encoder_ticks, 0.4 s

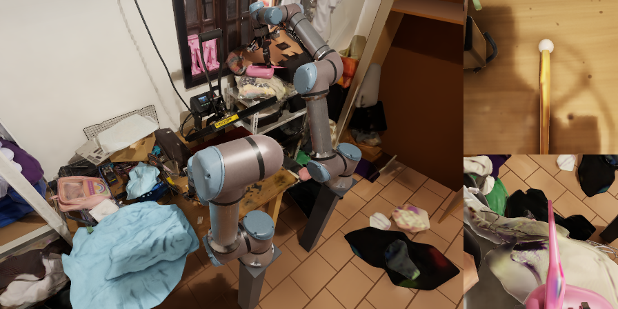R joints 77 -60 38 -56 -104 -52, 621 -370 416, -23 -20 -95, -67 74 1, 42. L joints 74 -93 150 -160 -88 -190, 377 347 25, 22 -2 -97, -8 -100 1, 44. Camera -302 691 1018, 56 -47 -69, -64 -76 0
2929,1361,2475,1411,862,1454,42,2889,995,3751,224,1049,-116,44

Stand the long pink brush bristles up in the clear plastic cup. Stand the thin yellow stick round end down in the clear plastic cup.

2928,1356,2485,1406,860,1454,0,2892,1026,3758,183,1049,-114,4
